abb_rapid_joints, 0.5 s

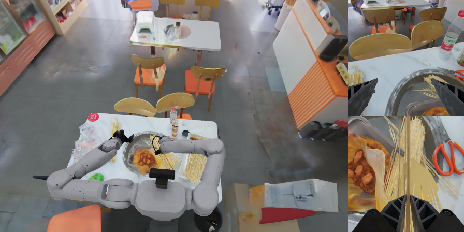R joints -8 -71 -21 -96 133 32 -51, 393 46 107, 23 15 -96, 57 -82 1, 4. L joints 75 0 -47 -116 -85 8 14, 465 309 222, 80 -19 -56, -24 -97 -1, 83. Camera -169 -43 1407, 57 2 -82, 7 -100 3
T_ROB_R: MoveAbsJ [-7.6,-70.5,-20.5,-95.9,133.4,31.8,-51.0], vmax, fine, tool0;
T_ROB_R: g_MoveTo 4.2;
T_ROB_L: MoveAbsJ [74.6,0.2,-46.6,-116.3,-85.0,8.5,14.0], vmax, fine, tool0;
T_ROB_L: g_MoveTo 82.6;

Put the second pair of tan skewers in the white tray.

T_ROB_R: MoveAbsJ [-6.9,-59.3,-20.8,-112.5,137.4,17.6,-62.4], vmax, fine, tool0;
T_ROB_R: g_MoveTo 0.0;
T_ROB_L: MoveAbsJ [74.4,-2.0,-46.7,-117.4,-85.1,9.9,18.0], vmax, fine, tool0;
